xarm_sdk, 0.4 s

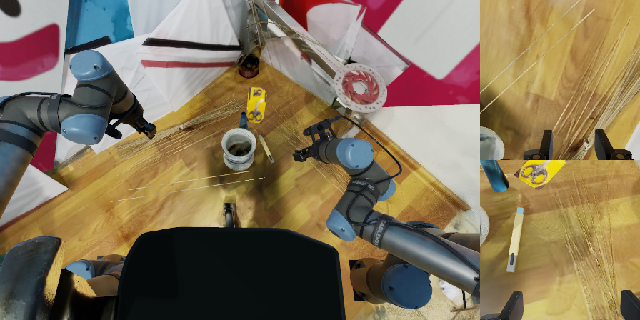R 452 -240 178, 48 13 -87, 43 -90 11, 88. L 453 324 279, 0 0 -100, 50 86 0, 42. Camera 73 3 986, 37 1 -93, 1 -100 0
right.set_servo_cartesian([451.8, -239.9, 178.1, 173.0, -29.0, 29.2])
right.set_gripper_position(850)
left.set_servo_cartesian([452.6, 324.0, 278.6, -179.9, 0.3, 149.9])
left.set_gripper_position(411)

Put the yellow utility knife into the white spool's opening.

right.set_servo_cartesian([473.6, -149.4, 68.1, 178.1, -29.7, 23.6])
left.set_servo_cartesian([452.5, 324.0, 278.9, -179.9, 0.3, 149.8])
left.set_gripper_position(417)
